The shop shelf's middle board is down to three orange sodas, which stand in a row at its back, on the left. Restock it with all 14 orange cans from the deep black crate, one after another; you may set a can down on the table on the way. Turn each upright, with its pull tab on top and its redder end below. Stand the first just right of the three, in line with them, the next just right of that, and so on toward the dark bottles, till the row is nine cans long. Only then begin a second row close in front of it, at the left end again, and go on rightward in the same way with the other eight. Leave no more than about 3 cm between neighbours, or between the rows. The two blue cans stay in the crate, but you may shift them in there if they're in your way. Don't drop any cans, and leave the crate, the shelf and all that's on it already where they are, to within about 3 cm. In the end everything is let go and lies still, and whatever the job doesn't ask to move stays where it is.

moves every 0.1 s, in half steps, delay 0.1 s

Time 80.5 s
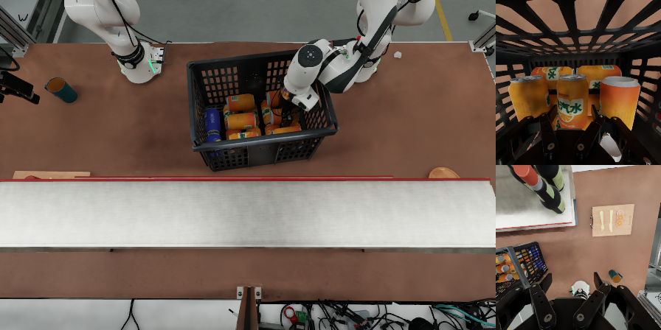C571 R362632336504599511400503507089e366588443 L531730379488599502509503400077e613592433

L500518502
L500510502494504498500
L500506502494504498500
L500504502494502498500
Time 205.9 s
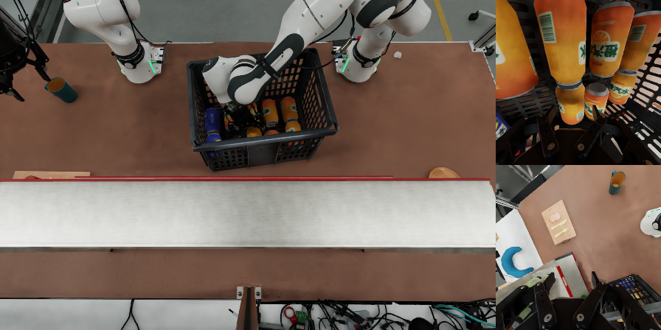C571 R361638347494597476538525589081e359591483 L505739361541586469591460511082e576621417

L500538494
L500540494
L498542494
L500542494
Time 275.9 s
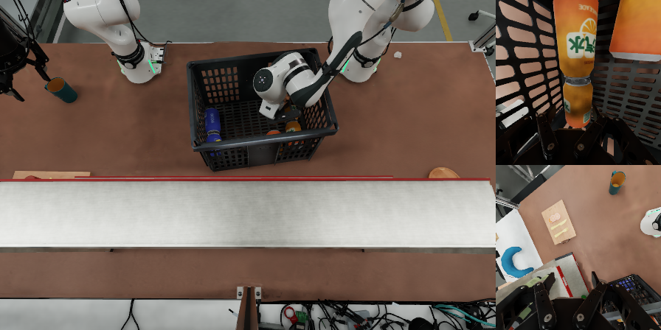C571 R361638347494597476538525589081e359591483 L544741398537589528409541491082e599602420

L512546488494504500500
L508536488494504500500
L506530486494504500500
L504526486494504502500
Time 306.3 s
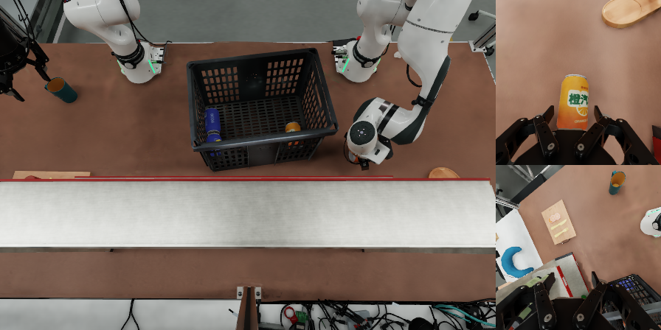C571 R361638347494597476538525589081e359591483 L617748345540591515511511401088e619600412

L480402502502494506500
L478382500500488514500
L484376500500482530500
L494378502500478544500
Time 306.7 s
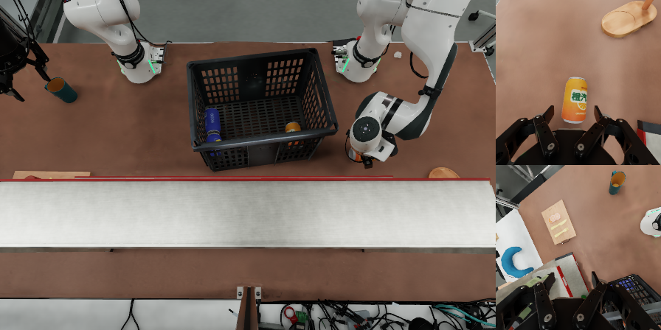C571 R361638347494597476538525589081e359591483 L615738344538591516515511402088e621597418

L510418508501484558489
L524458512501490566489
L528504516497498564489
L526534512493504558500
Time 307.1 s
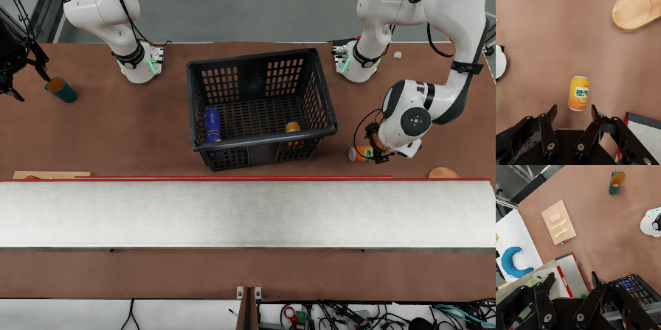C571 R361638347494597476538525589081e359591483 L616726343511597520520518404077e626592426

L516544508488506546500
L506542504488506536500
L500536496488504526500
L500534490490504522500
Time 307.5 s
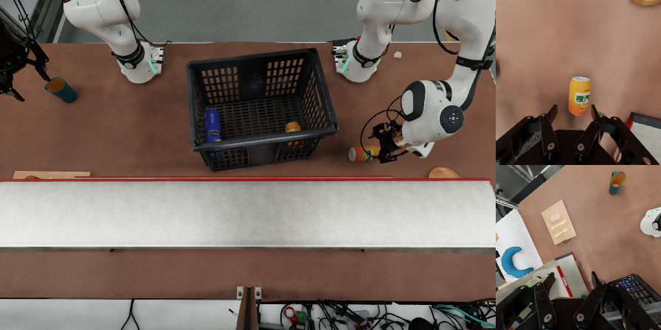C571 R361638347494597476538525589081e359591483 L620732346489598517514519403077e629592427

L498522488492504516500
L500514486494502510500
L498506486494500508500
L496500486494500508500
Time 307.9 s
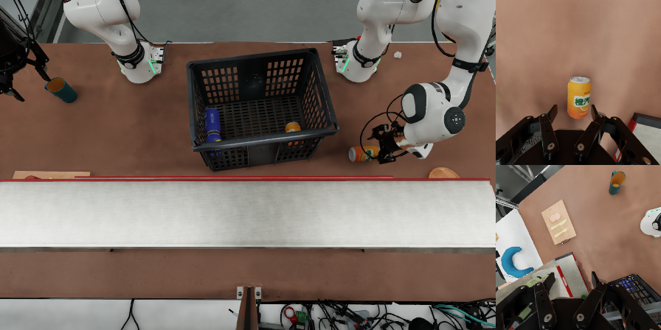C571 R361638347494597476538525589081e359591483 L620736346484597516511518402077e630593425

L496498486494500508500
L496498486494500506500
L498498490496500504500
L498500494
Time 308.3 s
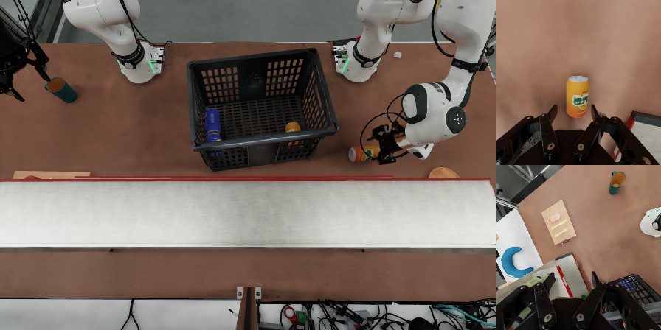C571 R361638347494597476538525589081e359591483 L620736345482597515511517402077e630593425

hold
hold
hold
hold
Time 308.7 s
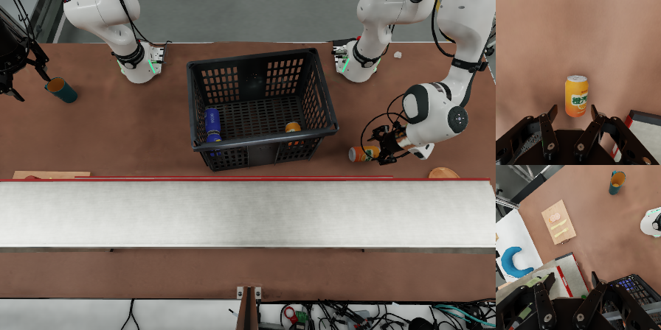C571 R361638347494597476538525589081e359591483 L620736344481597514511516402077e630593425

hold
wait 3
L500516500500504500500
L500532502500508502500
L500542504500508502500
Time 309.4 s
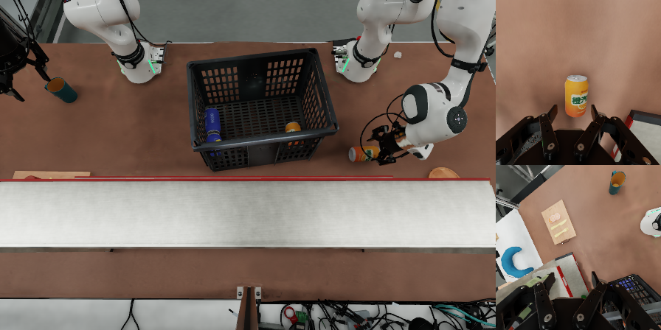C571 R361638347494597476538525589081e359591483 L620737344481597514510516402077e630593424

L500546506500508502500
L500542506500506502500
L500538506500506500500
L500532506
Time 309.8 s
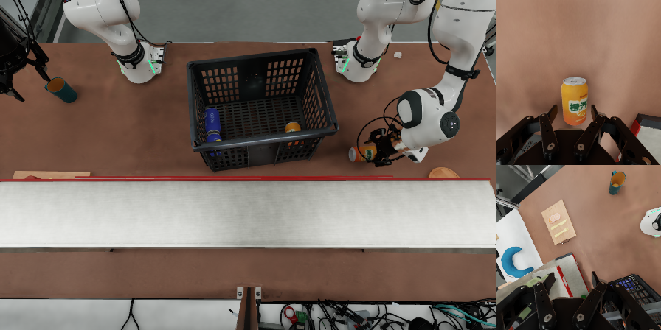C571 R361638347494597476538525589081e359591483 L620743345481597515506516402077e630595420

L498530506
L498530508
L498530508
L500530510
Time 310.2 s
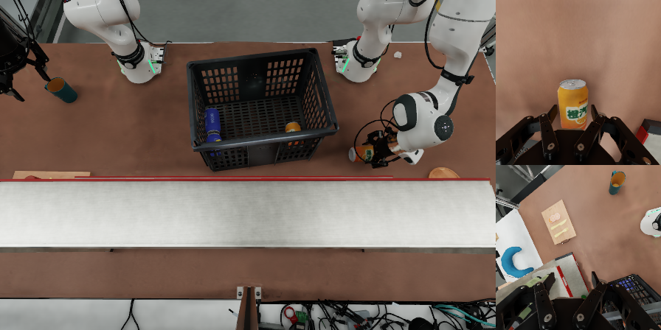C571 R361638347494597476538525589081e359591483 L620749345482597515505516401077e630597416

L500530510
L500520510
L500512508
L500504506
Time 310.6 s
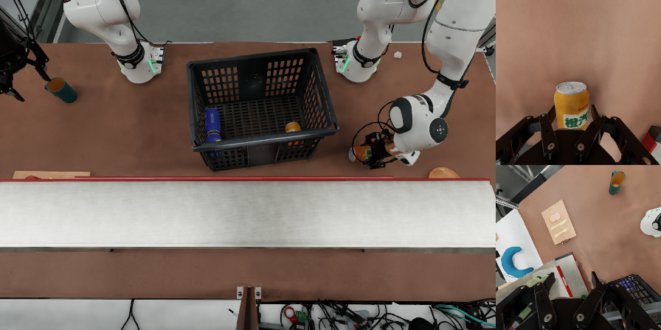C571 R361638347494597476538525589081e359591483 L620753346482597515505516401077e630599413

L500498506
L500496506
L500496506
L500496506500500500460
L500496506500500500460
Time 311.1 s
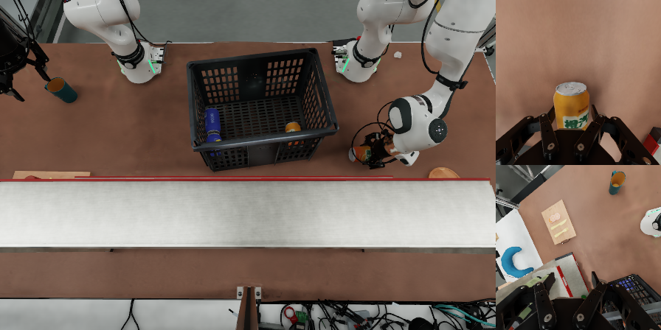C571 R361638347494597476538525589081e359591483 L620753346482597515505516401076e630599413

L500496504500500500460
L500496504500500500460
L500496504500500500460
L500496504500500500460
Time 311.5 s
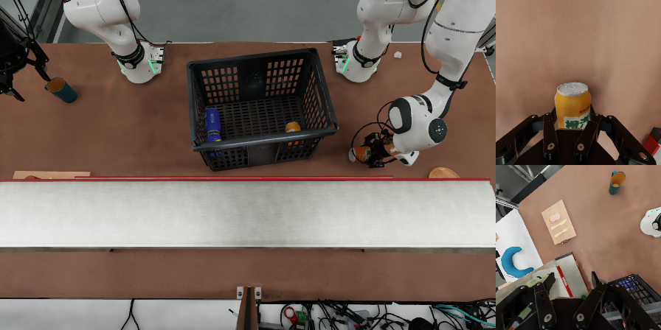C571 R361638347494597476538525589081e359591483 L620753346482597515505516401067e630599413

L500496504
L500496504
L500496504
L500496504
L500496502
L500496500
L500496498
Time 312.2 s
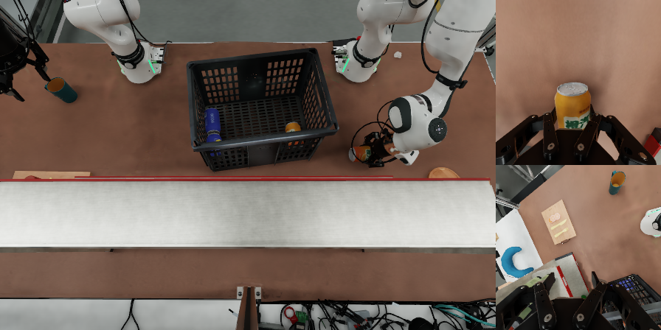C571 R361638347494597476538525589081e359591483 L620753347482597515505517402067e630599413

L500496498
L500496498
L500496498
L500496496
L500496496
L500496496
L500496496
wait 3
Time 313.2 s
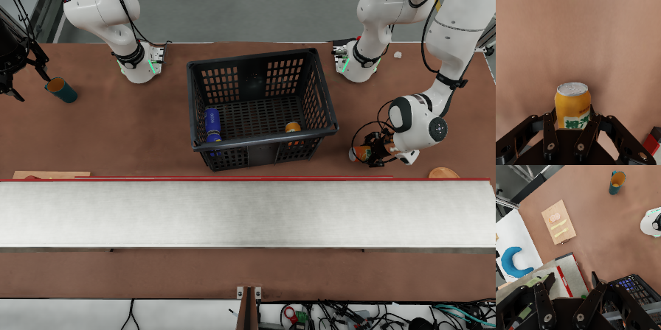C571 R361638347494597476538525589081e359591483 L620753347482597515505516401067e630599414

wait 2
L500486498
L498474496
L498450492
L498434490
L500396484
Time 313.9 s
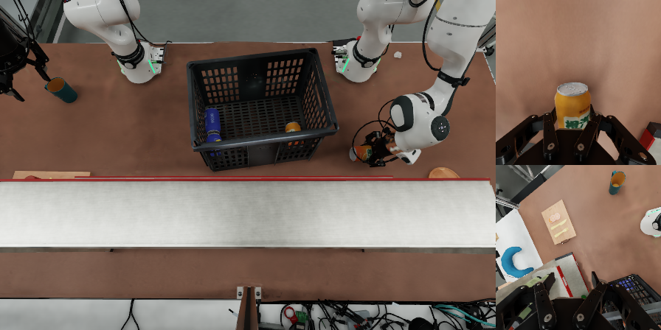C571 R361638347494597476538525589081e359591483 L619749346481597515504516401067e630597416

L502366480
L490338470498506488490
L478322464496512480490
L458318460490516472490
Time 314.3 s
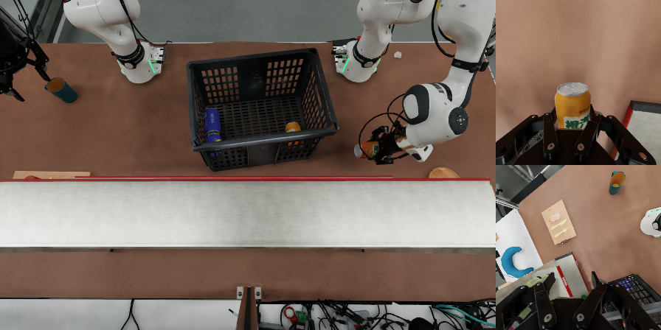C571 R361638347494597476538525589081e359591483 L617730342481597514501515401067e630592427

L442320457488518466490
L427330451482518462490
L423338443480518460490
L415348433476520460490
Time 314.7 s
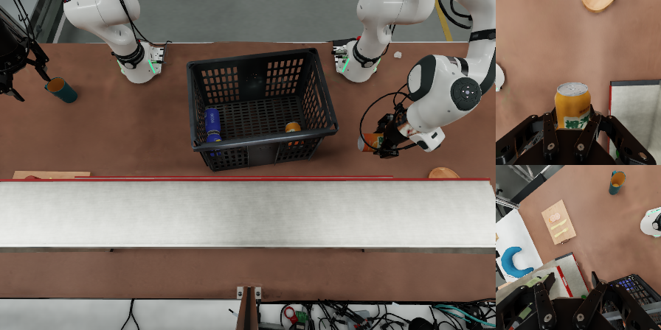C571 R361638347494597476538525589081e359591483 L608702337496600508491507401067e628588440

L409356425474520460490
L393370419470524460490
L377382415468528462490
L357402416468534462490
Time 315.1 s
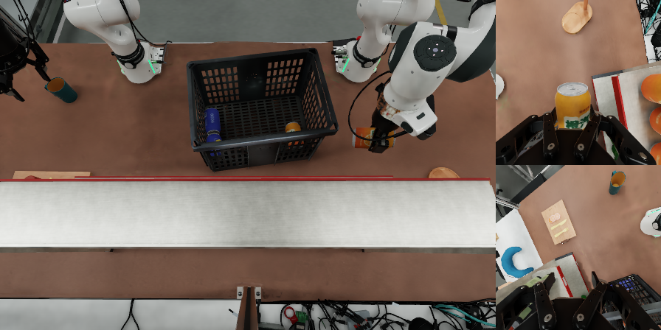C571 R361638347494597476538525589081e359591483 L593679330514599492477495403067e625588445

L341422416468538462490
L327442416470540462490
L315456418470544462490
L307468420470546462490
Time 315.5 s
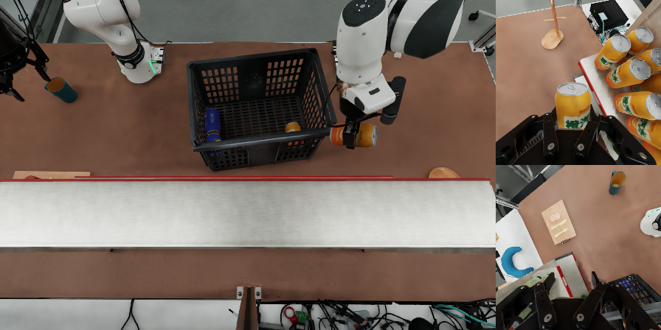C571 R361638347494597476538525589081e359591483 L570664323528591470453485413067e620589441

L303474424468546464490
L299478430466544466490
L295480434466544468490
L293484438464544470490
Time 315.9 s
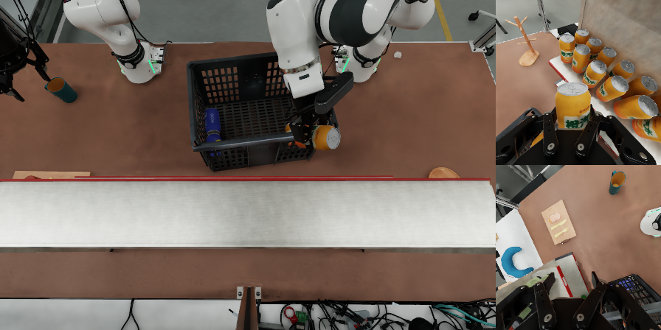C571 R361638347494597476538525589081e359591483 L542657318533578447428484432067e610593432

L291488440462542470490
L289492442460542470490
L287496444458542470490
L285502442454542471490
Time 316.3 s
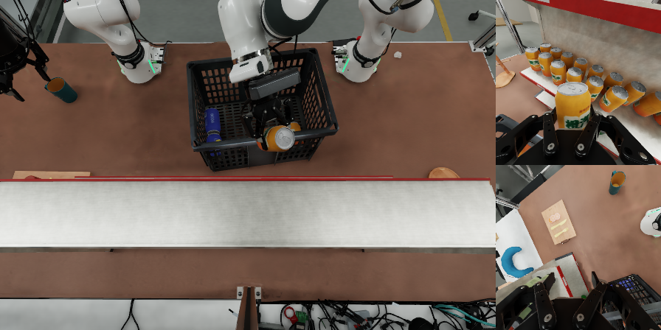C571 R361638347494597476538525589081e359591483 L514652314528560425412485455067e598600425

L285506438452540469490
L297516432450538469490
L303524426450538469490
L335536412456532472490
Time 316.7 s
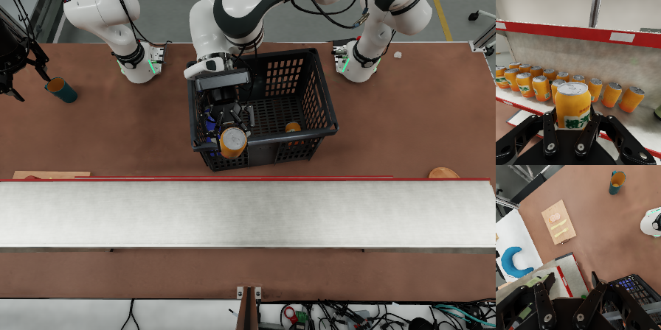C571 R361638347494597476538525589081e359591483 L483650308516533407402492481067e582615419

L367544403462528474490
L417548391474518482490
L455548386484512490490
L479544398490506494490
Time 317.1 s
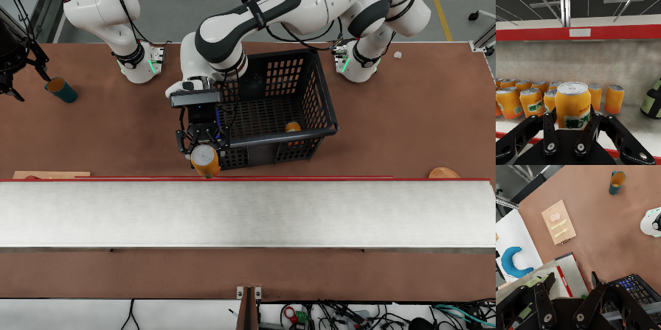C571 R361638347494597476538525589081e359591483 L471654297510520403401499490067e572629415

L487540410492506496490
L487542428492506496490
L483546440492508496490
L481550452492508496490
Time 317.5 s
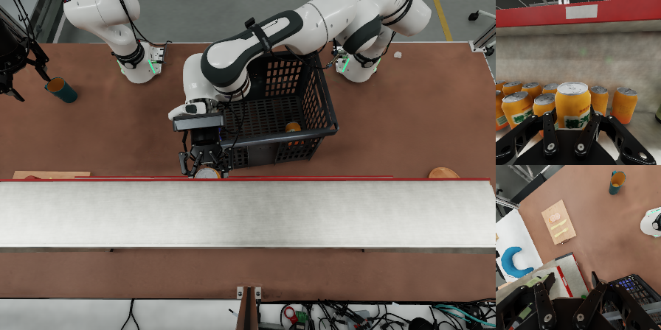C571 R361638347494597476538525589081e359591483 L474658284510520403401499489067e570638409

L480550458492508496490
L476542470492508496490
L474532480492506494490
L476526486490506494490
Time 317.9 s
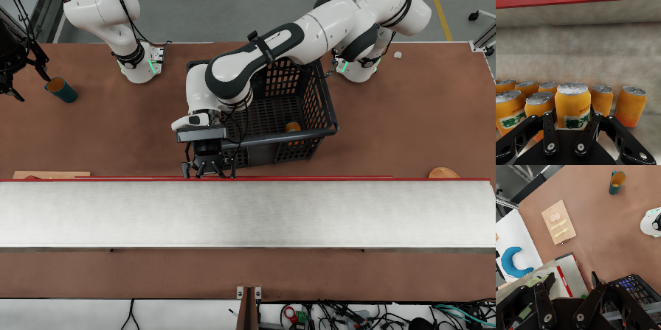C571 R361638347494597476538525589081e359591483 L475661279510520403401499490067e570643407

L476524490492506494490
L474526494492506494490
L474526496492506494490
L478526498492506496490
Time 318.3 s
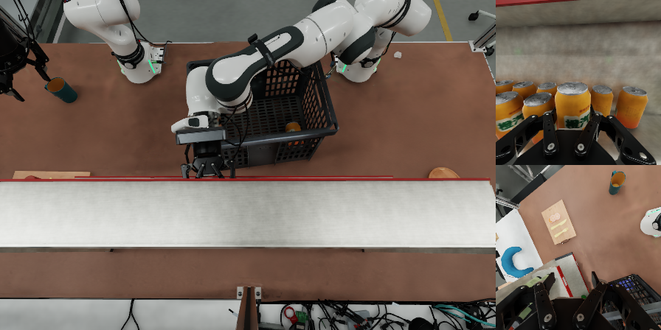C571 R361638347494597476538525589081e359591483 L474662278509519402400500491067e569646407

L484522498494504498490
L492512496
L498500496
L502492498
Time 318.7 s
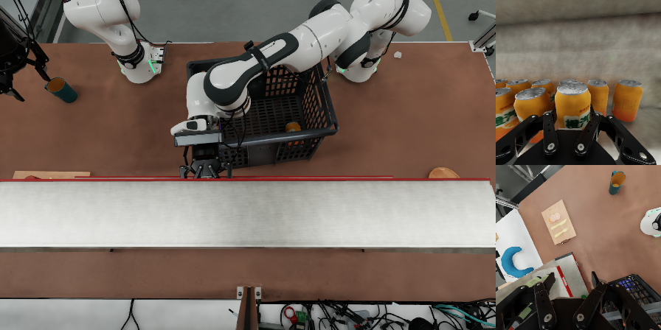C571 R361638347494597476538525589081e359591483 L471666278507516402400502493067e568650407

L502490500
L502494502
hold
hold
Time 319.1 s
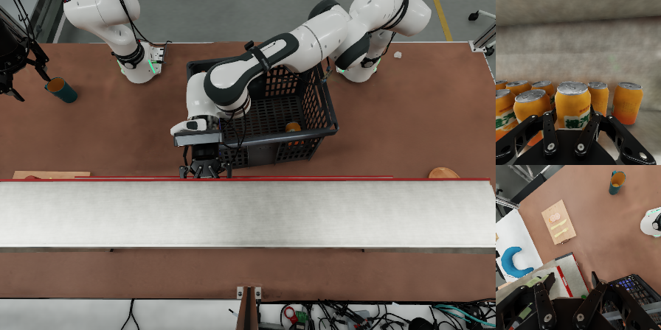C571 R361638347494597476538525589081e359591483 L472664277507516401400501493067e567651407

hold
hold
hold
hold
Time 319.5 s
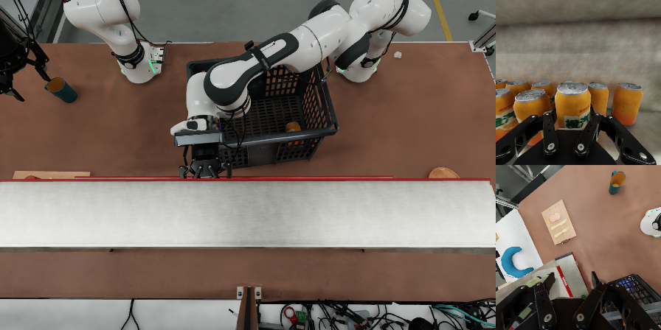C571 R361638347494597476538525589081e359591483 L471664278507516401400500493067e567651407

hold
hold
hold
hold
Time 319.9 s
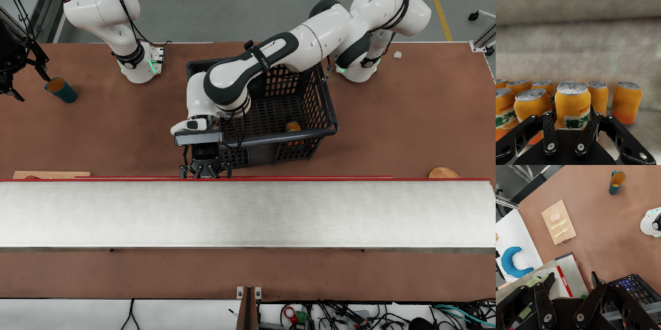C571 R361638347494597476538525589081e359591483 L471664278507516401400500493067e568650407

hold
L502504496
L502504496
L502504496
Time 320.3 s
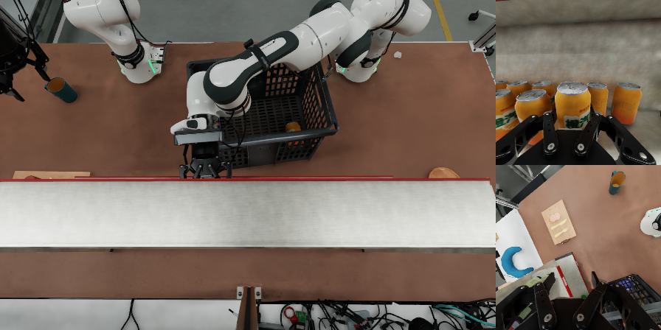C571 R361638347494597476538525589081e359591483 L471664278507515401400501493067e568649407

L500504498
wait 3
L500520500506500500490
L500536500510500500490
L500542500510500500490
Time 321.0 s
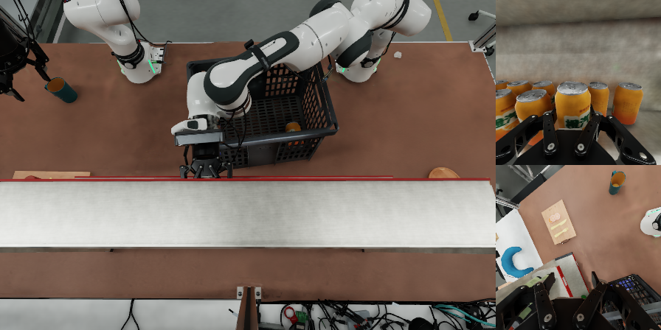C571 R361638347494597476538525589081e359591483 L472665278507516402400501493067e568649407

L500544498508500502490
L500536498508500502490
L498528500506500502490
L498520500506500502490
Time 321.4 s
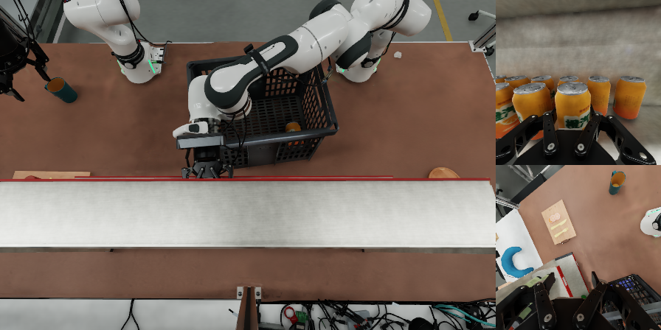C571 R361638347494597476538525589081e359591483 L472669278507517402400502493067e568650406

L498514500
L498512500
L498510500
L498510500
L498510500
L498510500504500502514
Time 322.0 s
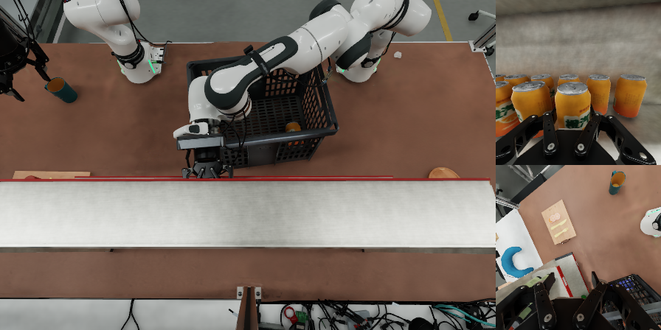C571 R361638347494597476538525589081e359591483 L472670278507518402400502493067e568650406

L498510500504500502514
L498510500502500500514
L498510500502500500509
L500510500
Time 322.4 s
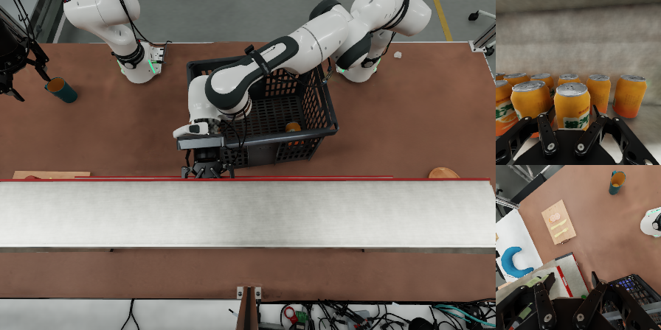C571 R361638347494597476538525589081e359591483 L472670278507519402400500493080e568650406

L500510500
L500506500
hold
hold
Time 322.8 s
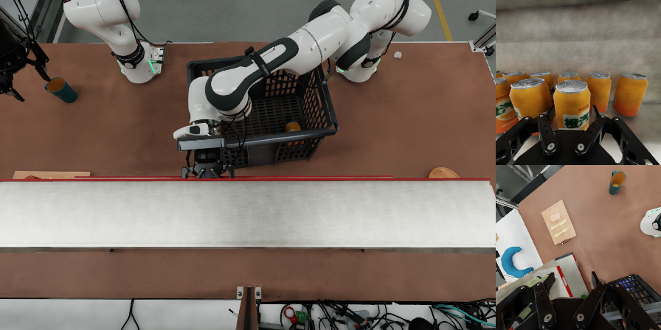C571 R361638347494597476538525589081e359591483 L472671278507520402400500493080e568651406

hold
hold
hold
hold
hold
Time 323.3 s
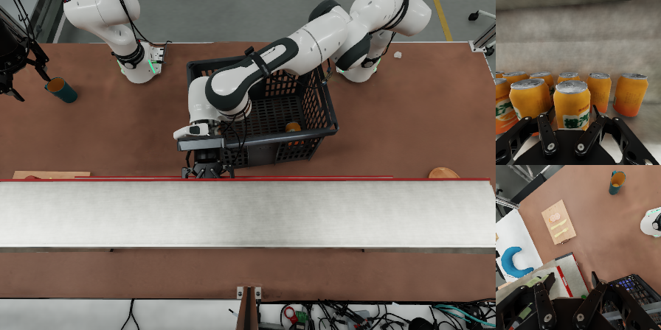C571 R361638347494597476538525589081e359591483 L472671278507520402400500493080e568651406

hold
R516506502504486502500 L500498510
R534510502506470506500 L498496520
R566522505512444510500 L498494528
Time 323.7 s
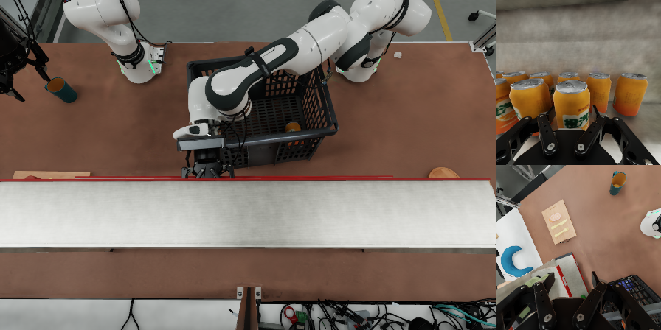C571 R361638347494597476535525590081e358590482 L472671278507520402400501493080e568651406

R594532509518424514500 L500492536
R614540511520406516500 L504486542
R622542511522396516500 L508482544
R624542513522392516500 L511474556
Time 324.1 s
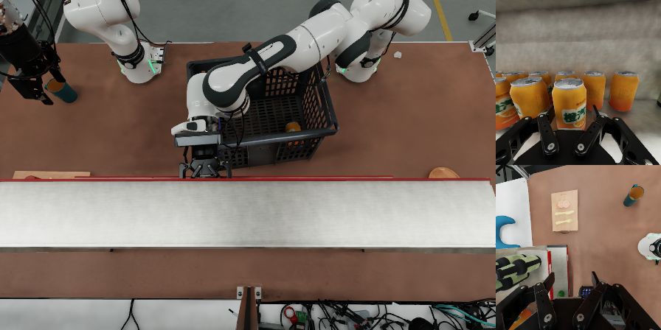C571 R374642348495598481495519598081e357590479 L469671281506520402400502495080e568649407

R624540515520390514500 L511470566
R624538515520390512500 L523460584500494502500
R624534515520388510500 L539452598502492502500
R624532515518388510500 L583446603508484500500
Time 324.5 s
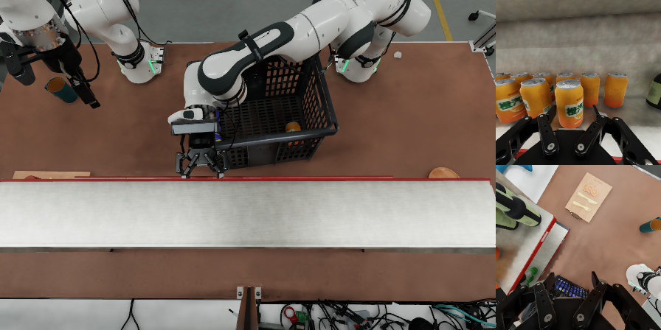C571 R393650350495599487439507579081e356588472 L467668289506521402400502495080e569641410

R624530515518388508500 L623444603514478498500
R626532515516388508500 L669444600518472498500
R626532515516388506500 L699444596522468498500
R628534515514388506500 L723450590524466498500
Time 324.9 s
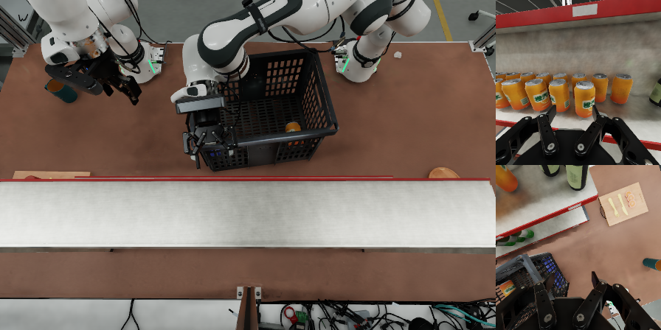C571 R411657353495600492405498530081e358587465 L478660302515530406401503485080e575623416

R628534513512388504500 L733456585526466500500
R630536513510388502500 L739462581526464500500
R632536511508388500500 L739466581526464502500
R634538511508388500500 L739468579524462504500
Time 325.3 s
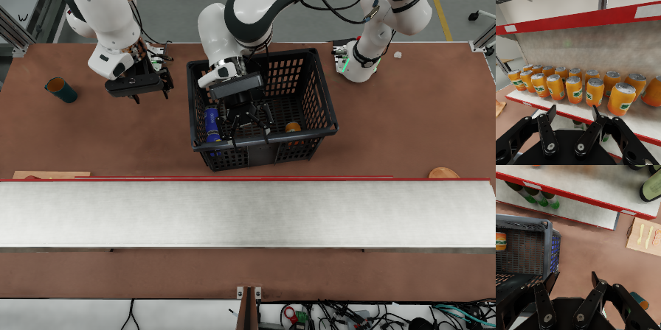C571 R429663357495600495405494470081e363587458 L505654312530545416405505469080e590605424

R636540513508388498500 L737468577524462506500
R638544513506388498500 L737470577524460512500
R640546512506388498500 L737470577524458516500
R642552514504388498500 L739472575522454522500
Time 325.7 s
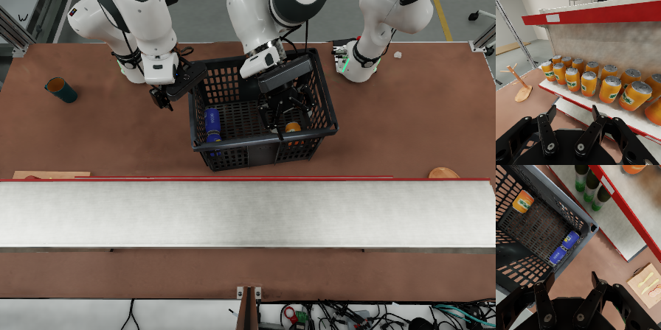C571 R448670360497600496439495421081e370587451 L534649321540560431412505453080e606594434

R644554516504388496500 L739472575522452524500
R646562516504388496500 L737476577520450532500
R648566516504388494500 L733478579520450536500
R650572514502388494500 L731482582518448544500
